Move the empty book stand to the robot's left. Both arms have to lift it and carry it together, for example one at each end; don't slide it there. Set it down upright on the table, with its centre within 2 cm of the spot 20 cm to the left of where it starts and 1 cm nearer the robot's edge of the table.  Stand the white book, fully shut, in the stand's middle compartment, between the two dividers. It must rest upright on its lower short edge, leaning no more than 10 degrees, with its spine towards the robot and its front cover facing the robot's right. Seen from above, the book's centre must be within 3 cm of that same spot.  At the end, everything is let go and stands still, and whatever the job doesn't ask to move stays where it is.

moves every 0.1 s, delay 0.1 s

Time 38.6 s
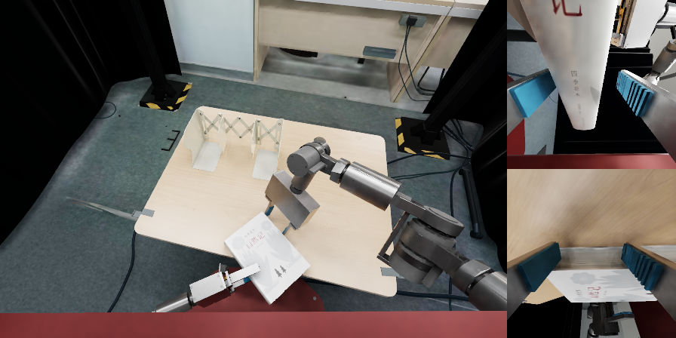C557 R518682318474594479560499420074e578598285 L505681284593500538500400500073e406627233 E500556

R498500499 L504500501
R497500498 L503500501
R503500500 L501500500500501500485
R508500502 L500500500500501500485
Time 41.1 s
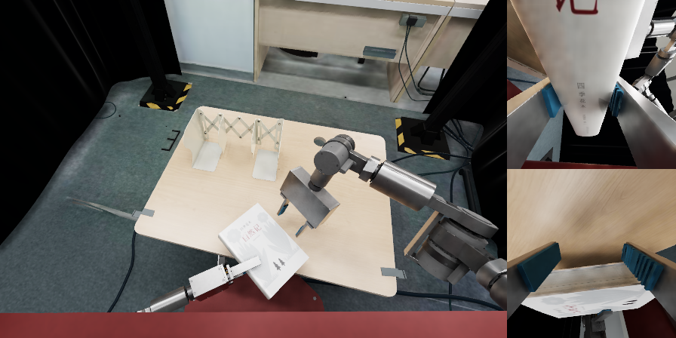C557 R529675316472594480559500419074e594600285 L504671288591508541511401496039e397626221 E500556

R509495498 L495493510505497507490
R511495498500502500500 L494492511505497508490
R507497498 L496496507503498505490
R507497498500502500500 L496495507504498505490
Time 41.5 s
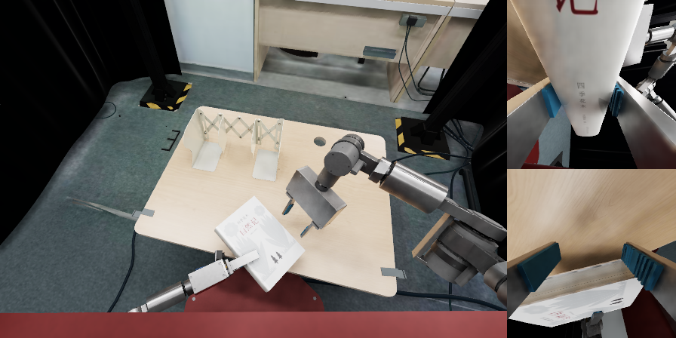C557 R532673315472594480557500418074e598601284 L502668292588514545520402491039e395625218 E500556

R509495498500503500500 L495493509505497507490
R510495498500503500500 L494492510505497508490
R507497498 L496495507503498505490
R507496498500502500500 L496495507503498505490
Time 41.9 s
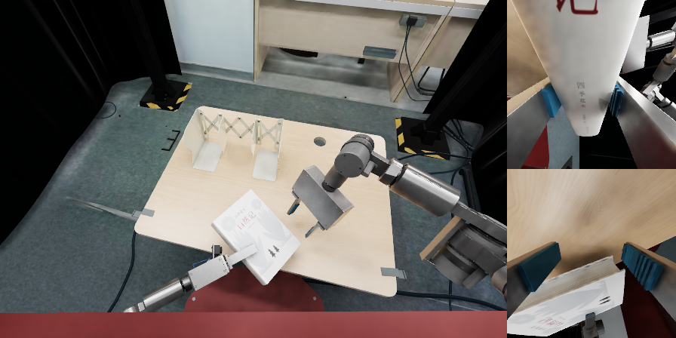C557 R536671314471594481554500416074e602602282 L501665295585519549529405486039e394624215 E500556

R509495498 L495494510504497507490
R510495498500502500500e508505494 L494492511505496508490
R507497498e505505494 L496495507504498506490
R507497498500502500500 L496495507504498505490
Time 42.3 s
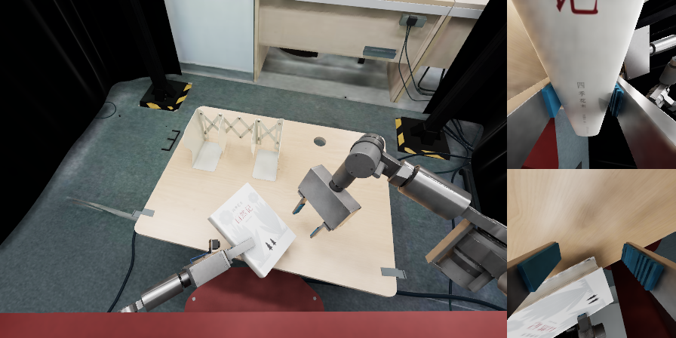C557 R539669314470594482551500414074e606603281 L499663299581524553539410482039e395624213 E500556

R509495498500503500500 L494493510504497507490
R510495497500503500500 L494492511505497508490
R507497498 L496495507504498505490
R507496498500502500500 L496496508503497505490
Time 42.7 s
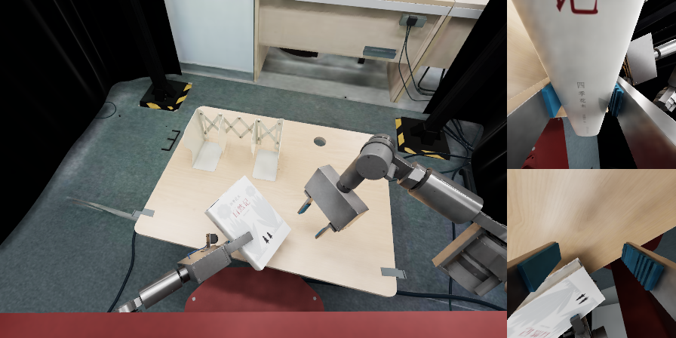C557 R543667313470594484548500412074e609604279 L497660302577528558547415478039e396624212 E500556

R509494497 L494495511505496508490
R511495497500502500500 L494494512506497509490
R511495497500503500500 L494495512505497509490
R511494497500504500500 L493496513505496509490
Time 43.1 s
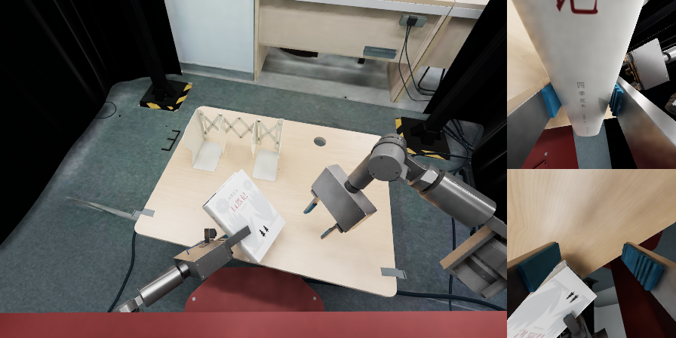C557 R547665312469594485545500410074e613604277 L494658307570533563559423475039e399624210 E500556

R510494498500503500500 L493497512505496508490
R511494497500502500500 L493498511505496508490
R512494497500503500500 L493499512506496509490
R510495497500503499500 L494499512505497508490
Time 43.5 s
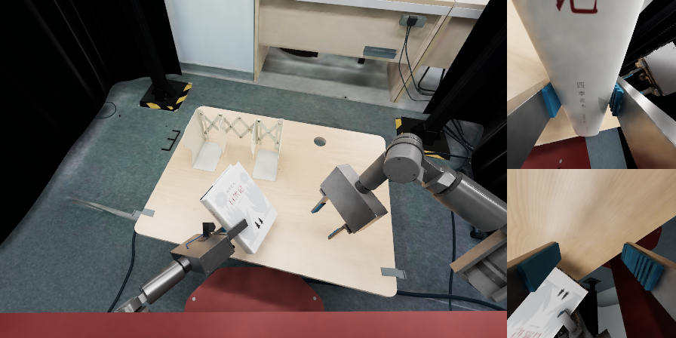C557 R552662311468594487540501408074e617604275 L492658312562536570569434472039e403624209 E500556

R505498498 L494500512505497508490
L493500513506496509490
L493500511505496508490
L493500511505496508490
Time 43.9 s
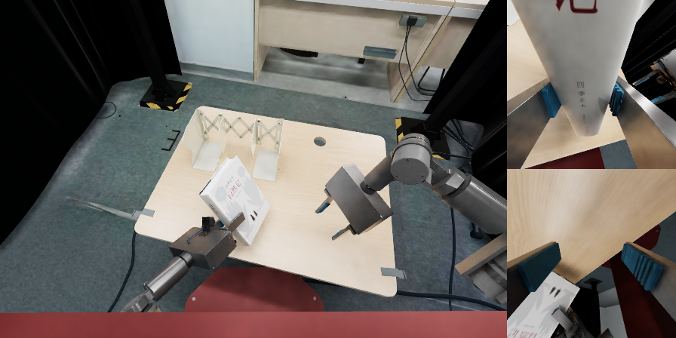C557 R553662310469594487539500408074e618604274 L489658317554538575578445471039e410624207 E500556

L493500513506496509490
L494500512505496508490
L493499512505496508490
L492500513505496509490
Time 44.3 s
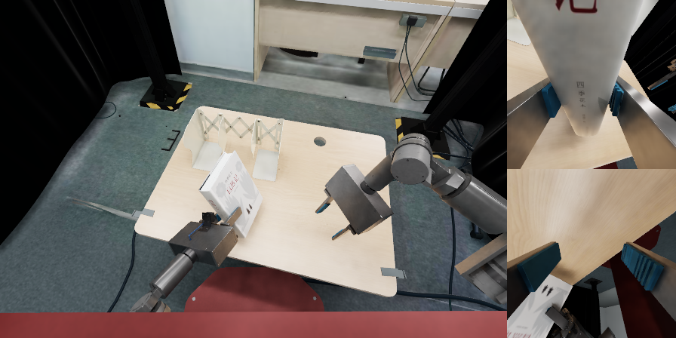C557 R553662310469594487539500408074e618604274 L486658322545538581586457472039e418623205 E500556

L493500511505497508490
L494500511505497508490
L493500513506496509490
L493500512505496507490e513498502
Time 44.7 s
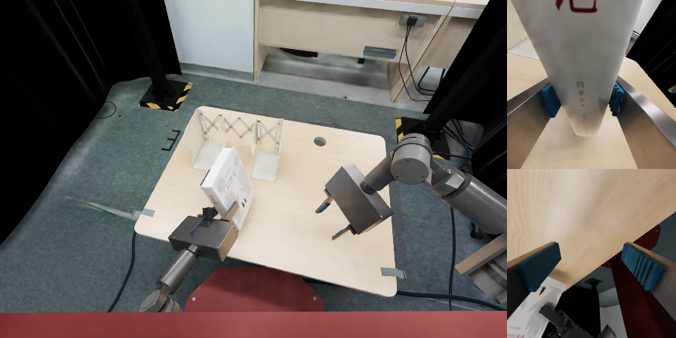C557 R553662310469594487539500408074e618604275 L484658327537536586592471473039e426622204 E500556

L493500511505496508490e503502507
L492499513506497511490
L493499511505497509490
L494500512505496507490
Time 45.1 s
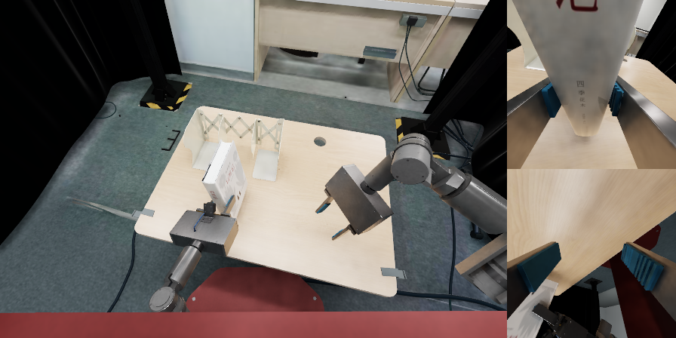C557 R553662310469594487539500408074e618604274 L481658331528534590596484476039e429622207 E500556

L495500514505497507490e482511523
L495500514505497507490e482510524
L497500514503498506490
L498500514503498505490
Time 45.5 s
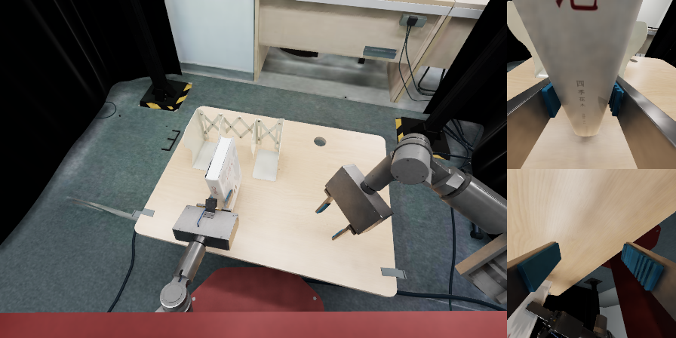C557 R553662310469594487539500408074e618604274 L480658337522531593598495479039e425625215 E500556

L498500515503498503490e491505523
L498499511502499503490e488505521
L499499512
L500501513501499501490
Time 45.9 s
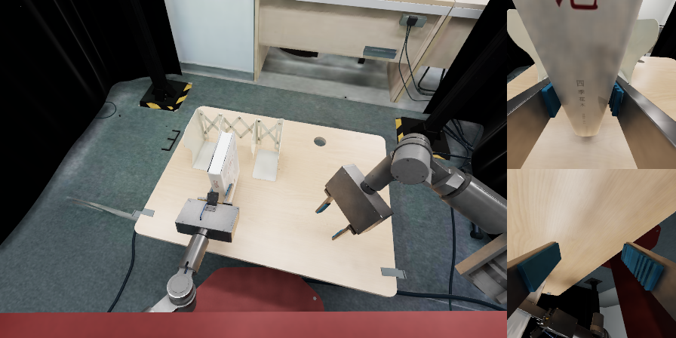C557 R553662310469594487539500408074e618604274 L479659342520529594598498480039e423626222 E500556

L500501515
L500500515501499502490e495502522
L501500515e493502524
L502500515
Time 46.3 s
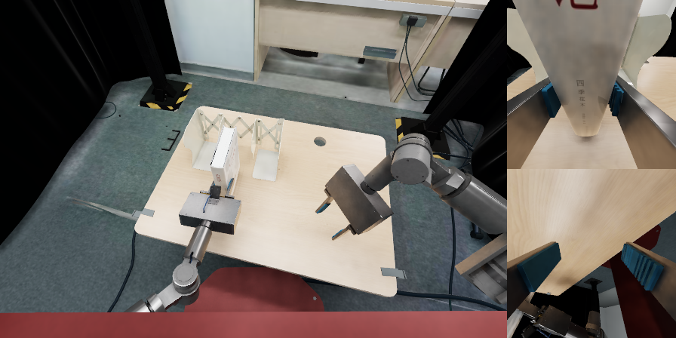C557 R553662310469594487539500408074e618604274 L480660348518529594598501481039e423627229 E500556

L501500515
L501500514
L501500511e495499518
L501500512e494499520
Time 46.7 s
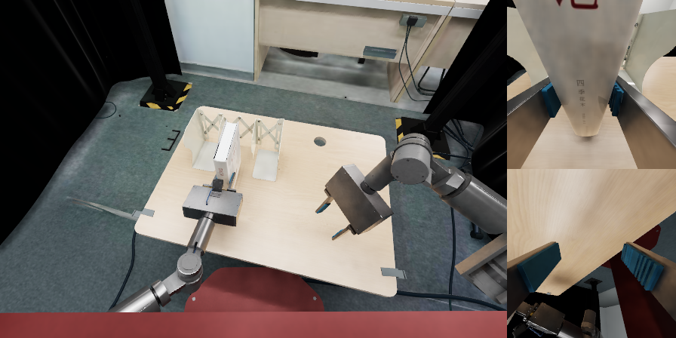C557 R553662310469594487539500408074e618604274 L481661353518529594598501481039e423626236 E500556

L501500514
L501500515
L502500515
L501500512
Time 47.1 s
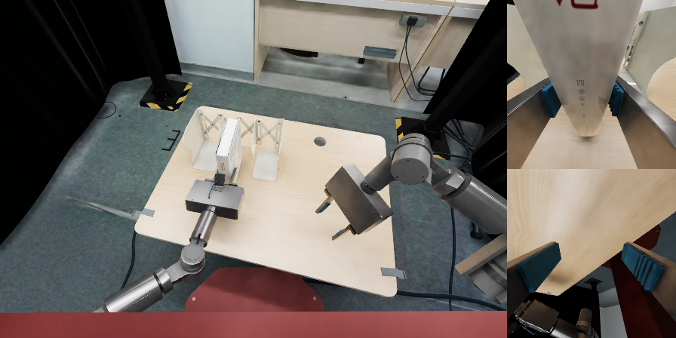C557 R553662310469594487539500408074e618604275 L482662359518529594598501481039e422626244 E500556

L501500512e496497519
L501500513e496496522
L501499514
L501500512
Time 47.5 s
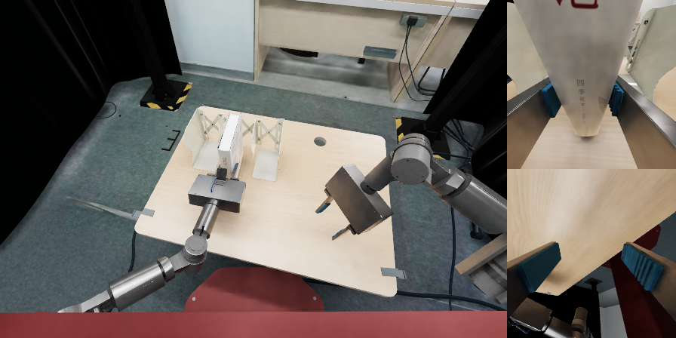C557 R553662310469594487539500408074e618604275 L483662363518529594598501481039e422624250 E500556

L501500511
L501499508
L500499507
L500500508e497495515
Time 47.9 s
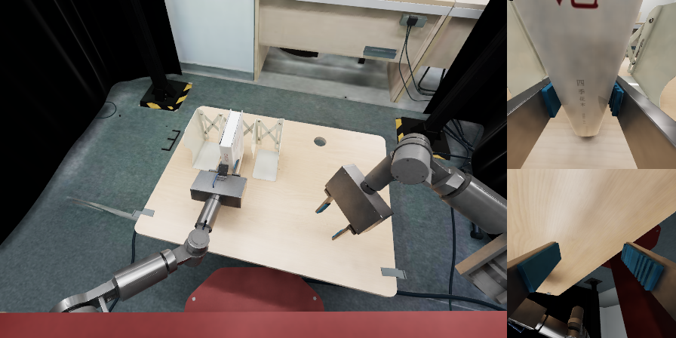C557 R553662310469594487539500408074e618604275 L483663367518529594598501481039e423623255 E500556

L500500508e497494516
L500499508
L501499507
L501499506
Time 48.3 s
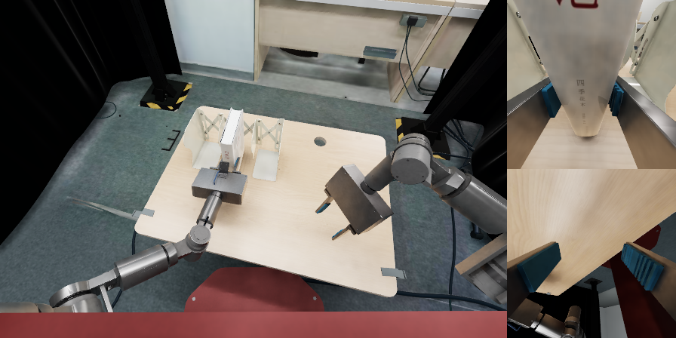C557 R553662310469594487539500408074e618604275 L484664370518529594598501481039e423621259 E500556

L500499506
L500499506
L500499505
L500499504
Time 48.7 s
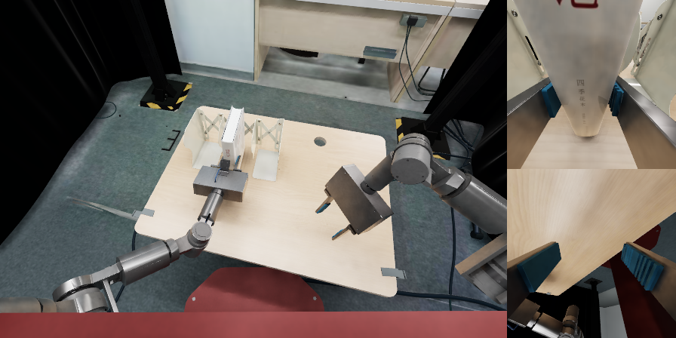C557 R553662310469594487539500408074e618604275 L484664372518529594598501481039e424620262 E500556

L500499504
L499500503e499497508
L499500502e498497507
L499500502
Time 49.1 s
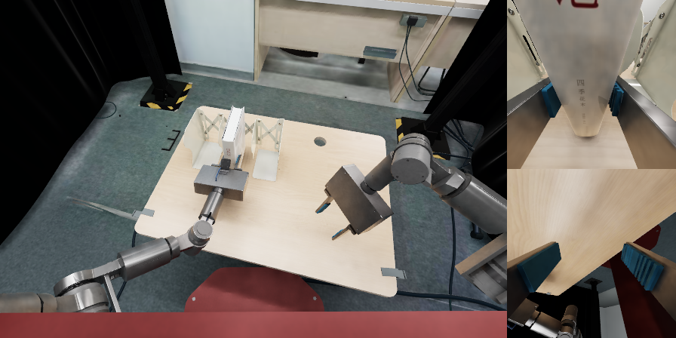C557 R553662310469594487539500408074e618604275 L484665372518529594598501481039e424619263 E500556

L500501502
L500501502
L499501502
L499501501
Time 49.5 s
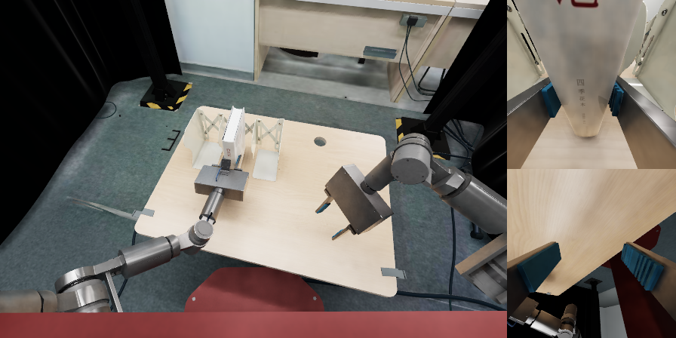C557 R553662310469594487539500408074e618604275 L485666373518529594598501481039e425618265 E500556

L499501500
L499502500
hold
hold
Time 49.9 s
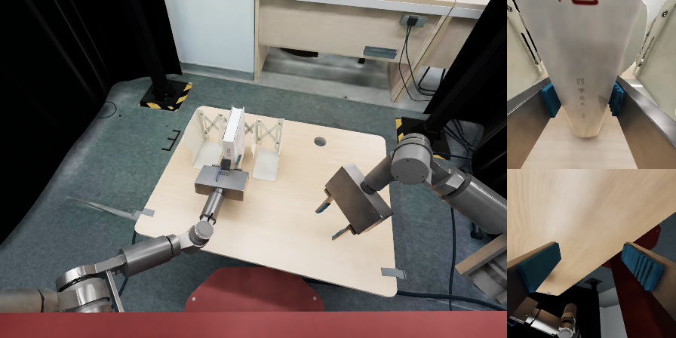C557 R553662310469594487539500408074e618604275 L485666373518528594598500481039e425618265 E500556

hold
hold
L499499501501500499524
L500500501501500499524
L500500500500500500517
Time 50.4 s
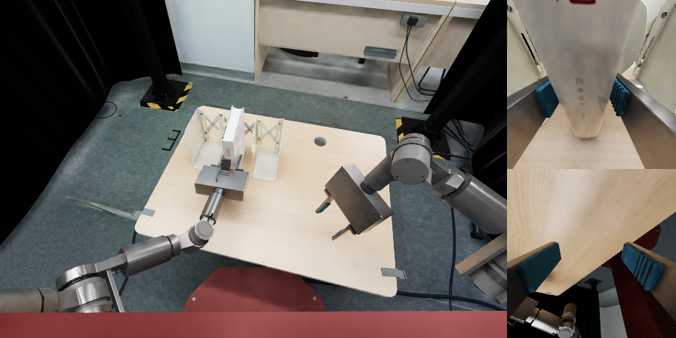C557 R553662310469594487539500408074e618604275 L485666373518527595598501481063e425618266 E500556

hold
hold
hold
L499498495500500500505
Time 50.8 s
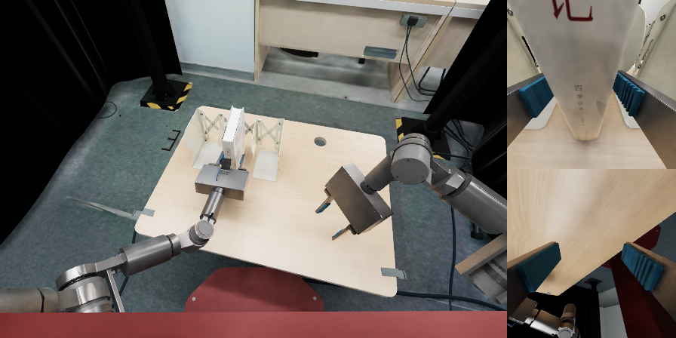C557 R553662310469594487539500408074e618604275 L485665374518527595598500481063e424618265 E500556

L498496489500500500505
L497497486
L497496486
L498498492
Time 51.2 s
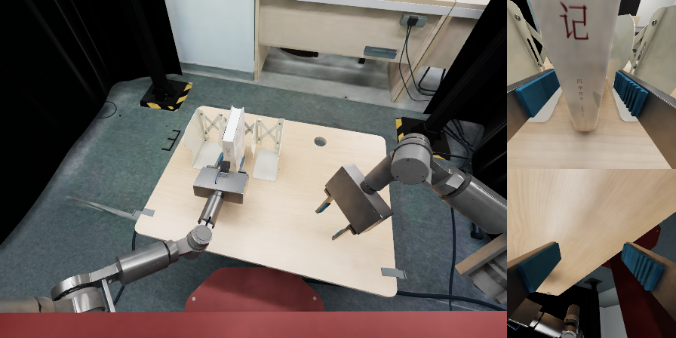C557 R553662310469594487539500408074e618604275 L484662369518527595598500481067e422620261 E500556

L498499492500500500505
L497496489500500500505
L497497486
L497497487
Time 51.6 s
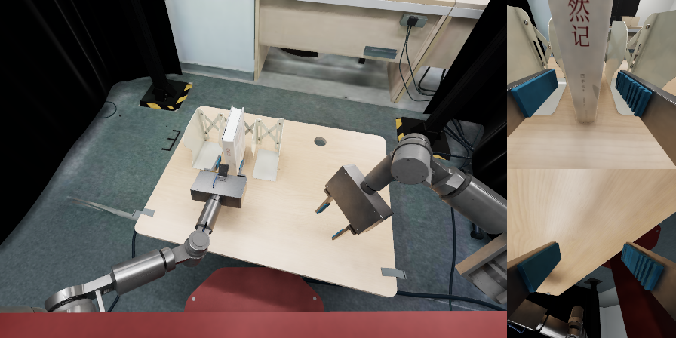C557 R553662310469594487539500408074e618604275 L484661364518527595598500481071e420623256 E500556

L498498492
L498496493
L498492492
L498491490
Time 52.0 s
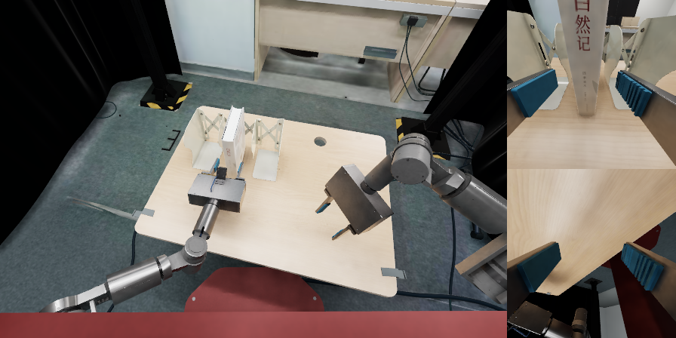C557 R553662310469594487539500408074e618604275 L483659361518527595598500481071e418624252 E500556

L498492491e501504485
L499491493e502503486
L498489494
L499488494
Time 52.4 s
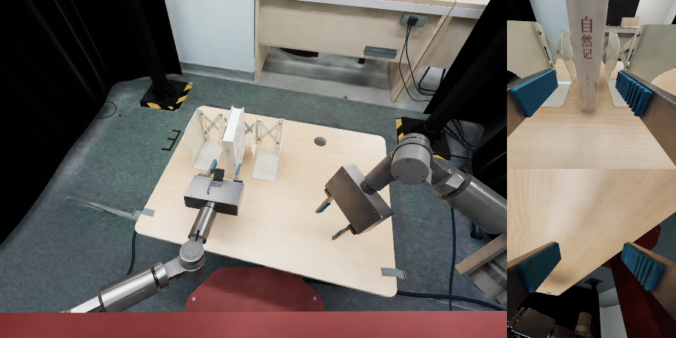C557 R553662310469594487539500408074e618604275 L482654358518527595598500481071e417626247 E500556

L499488494
L499493497
hold
hold
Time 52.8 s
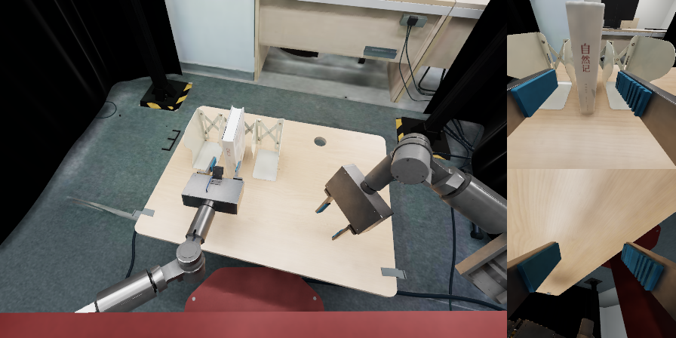C557 R553662310469594487539500408074e618604275 L482651357518526595598500481071e417626245 E500556

hold
hold
hold
hold
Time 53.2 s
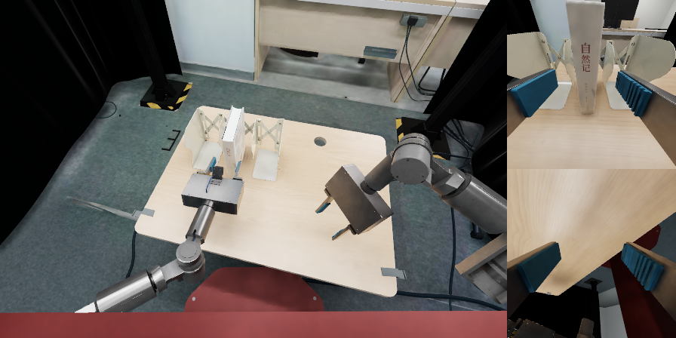C557 R553662310469594487539500408074e618604275 L482651357518527595598500481071e417626245 E500556

hold
hold
hold
hold
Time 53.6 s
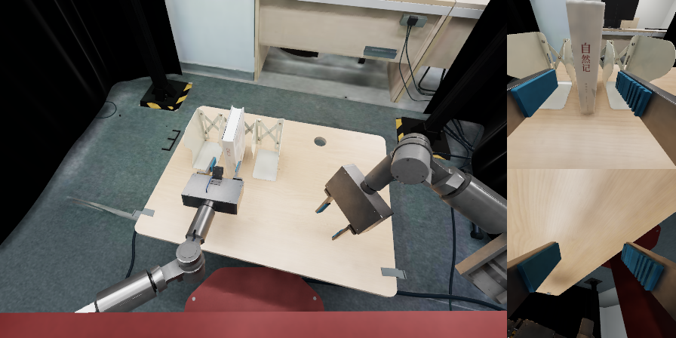C557 R553662310469594487539500408074e618604275 L482651357518527595598500481071e417626245 E500556

hold
hold
hold
hold
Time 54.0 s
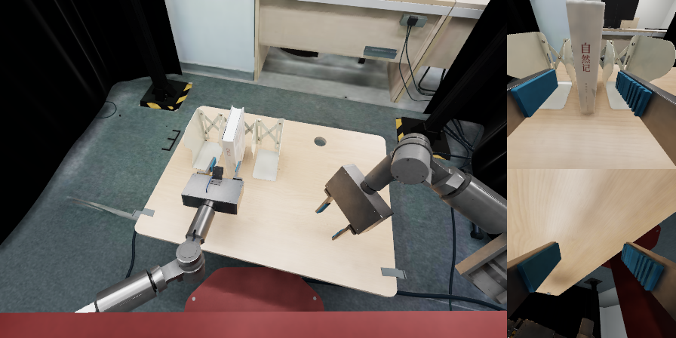C557 R553662310469594487539500408074e618604275 L482651357518527595598500481071e417626245 E500556

done
